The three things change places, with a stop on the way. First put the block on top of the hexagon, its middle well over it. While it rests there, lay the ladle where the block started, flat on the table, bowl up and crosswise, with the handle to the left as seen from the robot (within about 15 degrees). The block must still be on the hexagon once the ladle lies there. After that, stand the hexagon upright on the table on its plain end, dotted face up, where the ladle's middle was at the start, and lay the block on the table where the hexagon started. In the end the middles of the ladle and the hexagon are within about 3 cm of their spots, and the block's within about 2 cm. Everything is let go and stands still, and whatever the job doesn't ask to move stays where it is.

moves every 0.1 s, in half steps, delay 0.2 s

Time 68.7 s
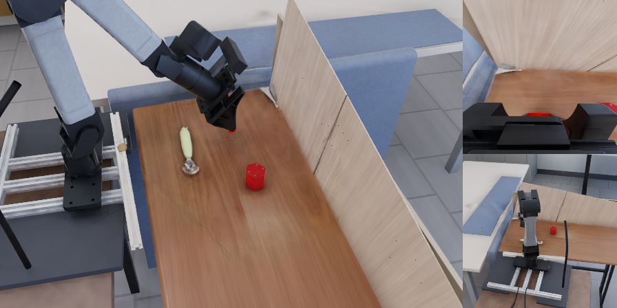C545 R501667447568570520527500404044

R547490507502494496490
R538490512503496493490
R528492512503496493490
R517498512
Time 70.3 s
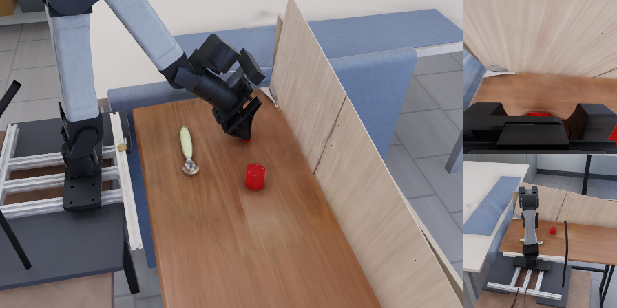C545 R507673447568570521530500405065

hold
hold
hold
hold
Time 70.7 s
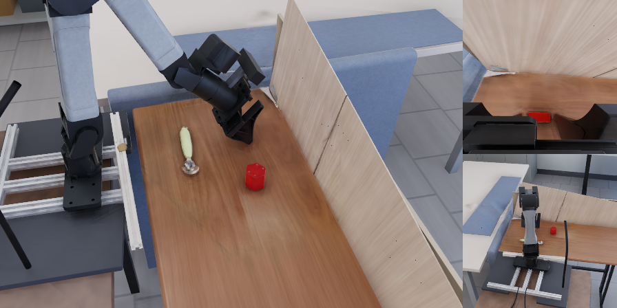C545 R507673447568570521530500405072

R496482498502500496500
R494464499506500492500
R478434495504500491500
R469406495503502493500
R459394493502502494500
R453398493504502495500
R479420504506502492500
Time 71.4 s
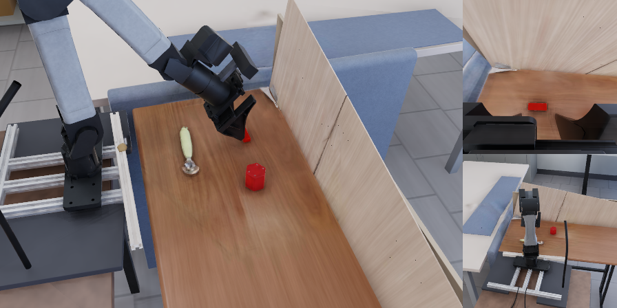C545 R498663443564574520531499405072

R506440511508504486500
R516462513505504489500
R512468512504504491500
R512468512504504491500
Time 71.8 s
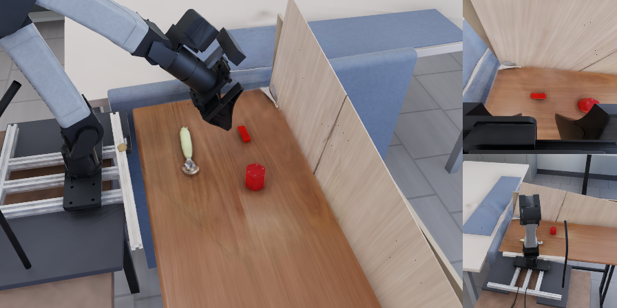C545 R495659442564574521531499405072

R515466511505504489500
R514468508506504492500
R510476507505504493500
R505490504
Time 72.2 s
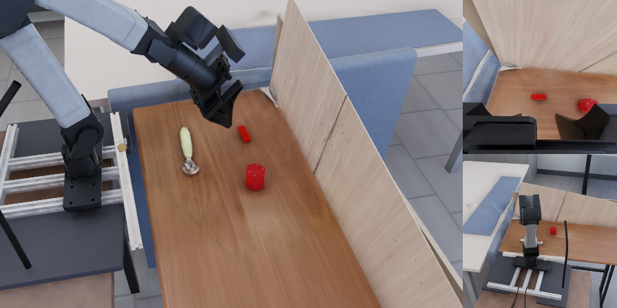C545 R497655443567571521530500405072

hold
hold
hold
hold
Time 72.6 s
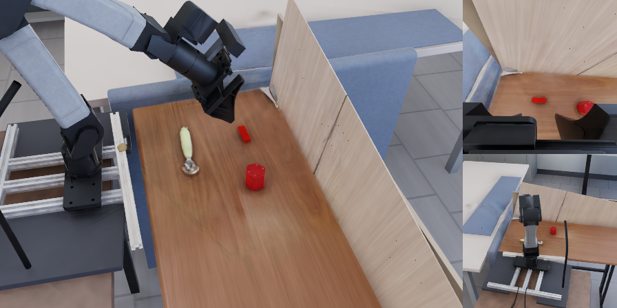C545 R497655444568571521529500404072

hold
hold
hold
hold
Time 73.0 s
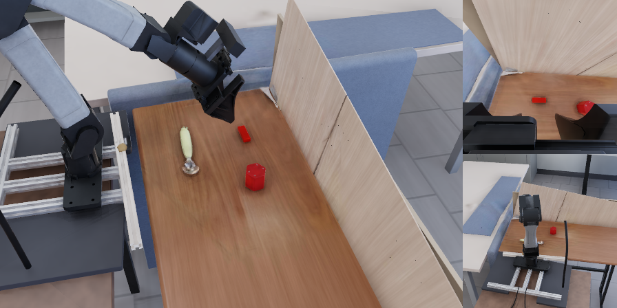C545 R497655444568571521529500404072

hold
hold
hold
hold
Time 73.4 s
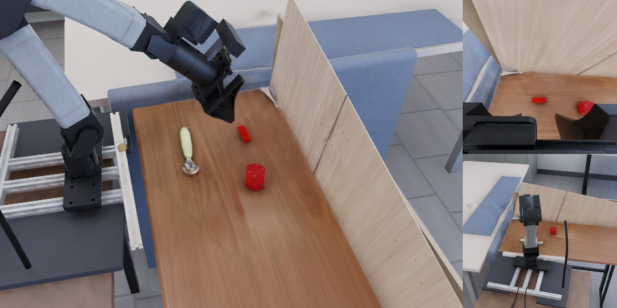C545 R497655444568571521529500404072

hold
hold
hold
hold
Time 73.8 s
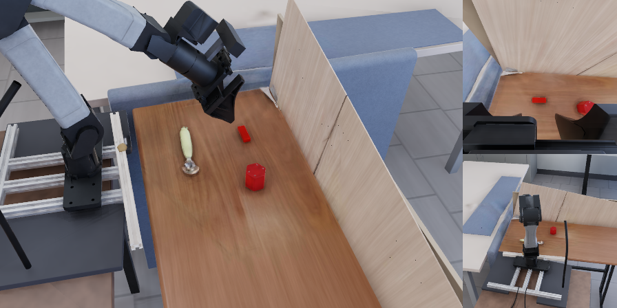C545 R497655444568570521529500404072

done
